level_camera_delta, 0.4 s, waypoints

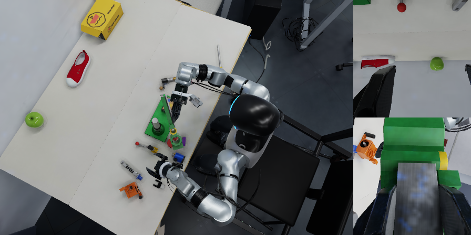R -9 884 211, -23 33 -92, 7 -93 -35, 32. L -100 994 56, -63 69 36, -48 2 -88, 58. Camera 1159, 0 97 24, 100 0 0

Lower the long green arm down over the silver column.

R497491492499500503468 L500500500500500500501
